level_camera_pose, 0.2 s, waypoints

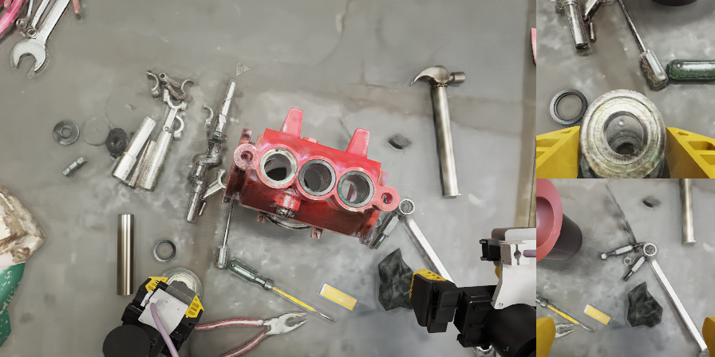R 280 494 -71, -3 89 45, 100 1 5, 94. L -102 727 -129, 36 73 58, 86 -2 -51, 52. Camera 808, 7 99 10, 100 -7 0
R570623232497589545600501505094 L475682218536573558586498449052

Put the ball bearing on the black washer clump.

L472686214527574561591500459040
